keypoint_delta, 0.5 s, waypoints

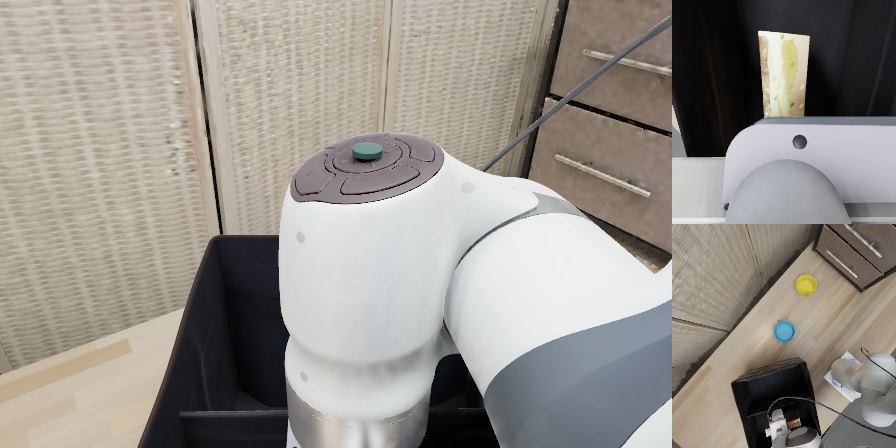R 15 398 212, 0 100 -1, -3 1 100, 26. Camera 566, 0 52 85, 100 0 0

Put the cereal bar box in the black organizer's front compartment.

R500516500499500506500499497
